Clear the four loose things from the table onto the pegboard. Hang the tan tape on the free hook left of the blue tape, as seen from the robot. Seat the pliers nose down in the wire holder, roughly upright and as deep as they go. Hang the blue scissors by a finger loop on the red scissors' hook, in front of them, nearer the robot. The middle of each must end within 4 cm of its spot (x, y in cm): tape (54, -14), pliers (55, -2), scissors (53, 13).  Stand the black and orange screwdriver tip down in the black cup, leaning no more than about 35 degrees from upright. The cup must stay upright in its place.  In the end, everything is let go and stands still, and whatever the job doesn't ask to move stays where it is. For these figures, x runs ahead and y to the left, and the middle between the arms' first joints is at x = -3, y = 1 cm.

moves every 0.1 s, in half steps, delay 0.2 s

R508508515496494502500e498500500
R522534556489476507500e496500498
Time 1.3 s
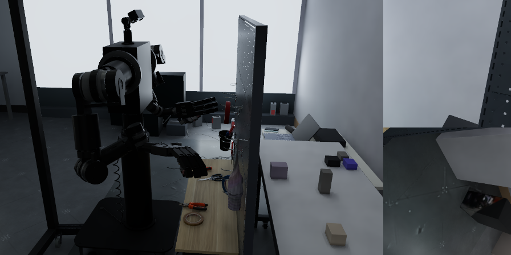C520 R490674578593535490489501401117e383668587 L516675819578562492438578504122e414641887

R535572609480454514500e489498493
R528610654472438523500e487498493
R501646683469426530500e487498491
R463674691470420534500e487498489
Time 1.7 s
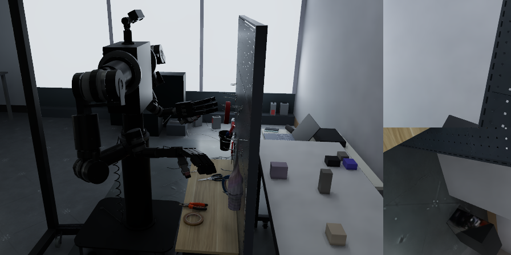C520 R496689601588545515523487404117e381668585 L516675819578562492438578504122e414641887

R423688676472424537500e487498491
R399678638474434535500e491498491
R402642594481448528500e493498493
R435586548488470517500e496498496
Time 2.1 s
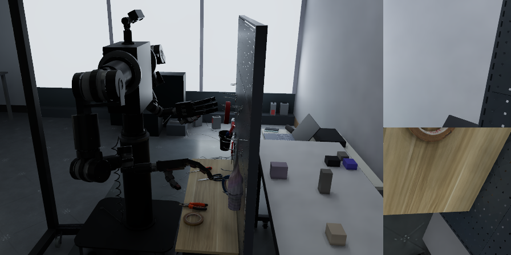C520 R485724636558569543571482432117e379668584 L516675819578562492438578504122e414641887

R475530513494490505500e500500500
R496504502
hold
hold
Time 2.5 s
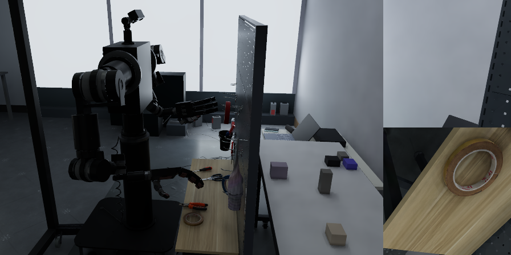C520 R474740645542577548584486448117e379667582 L516675819578562492438578504122e414641887

hold
R533536468490492503500e526504485
R591602397471482511500e577508455
R604606367467484514500e587506452
R558542425484494504500e543502475
R514502484
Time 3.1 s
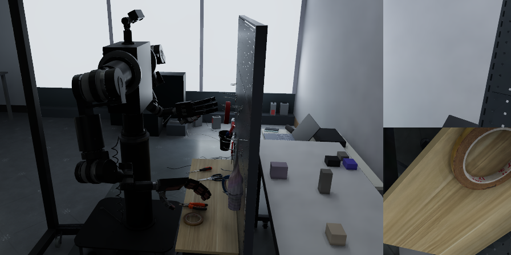C520 R485753632533585540590485458117e387668578 L516675819578562492438578504122e414641887

hold
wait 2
R501508494500500502491
R503518490500500502491
R503520494
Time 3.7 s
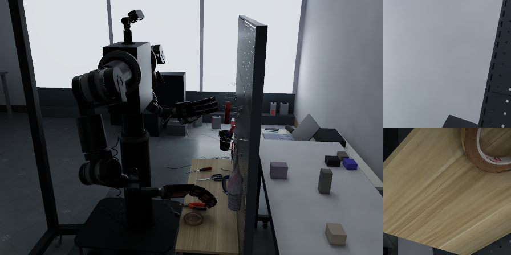C520 R490757626531587537590485460112e391669576 L516675819578562492438578504122e414641887

R502518500e489504529
R502512500e482504532
R500508498
R502504498500500500494
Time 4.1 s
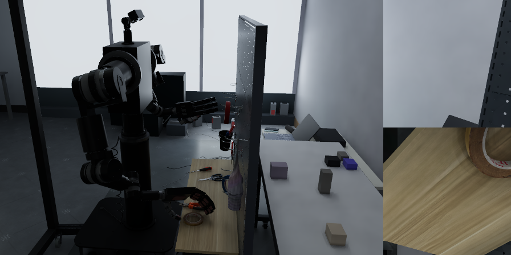C520 R490761625531587538590485460108e392669578 L516675819578562492438578504122e414641887

R506502499500500500494
R506500499500500500494e486502522
R506500499500500500493e481502526
R502502496500502500493
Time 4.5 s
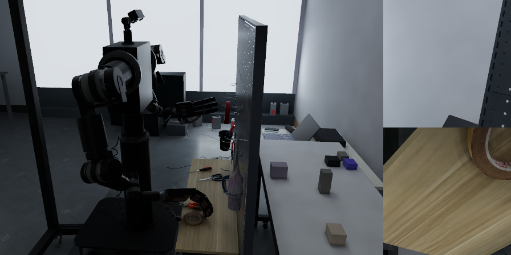C520 R491761625531587538591485460099e391670580 L516675819578562492438578504122e414641887

R502500498500502500493
R500500498500500500492
R502500500500500500491
Re486500520
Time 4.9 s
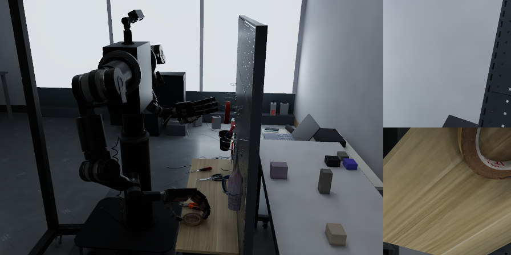C520 R492761625531587537590485459084e389670584 L516675819578562492438578504122e414641887

R500498500e482500522
R496494498
R500490500
R500484498
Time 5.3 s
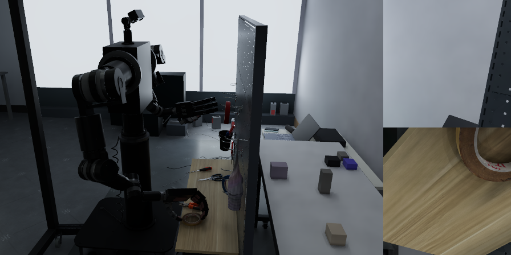C520 R492761625531587537590485460079e387670586 L516675819578562492438578504122e414641887

R498478498
R498476498
R500476496
R500484496
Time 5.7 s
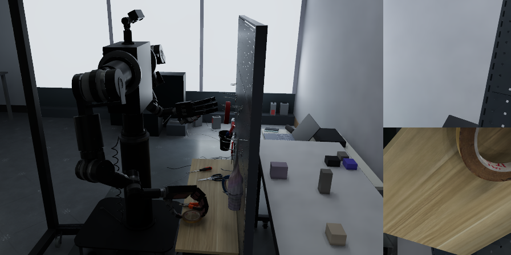C520 R492756625531587537590485460079e384669584 L516675819578562492438578504122e414641887

R500496496
R500502496
R499502494
R500502496
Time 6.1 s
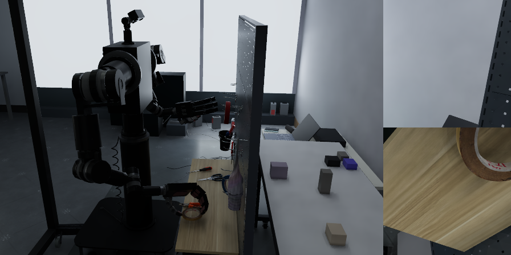C520 R492754625531587537590485460079e382668584 L516675819578562492438578504122e414641887

R500502496
hold
hold
hold
hold
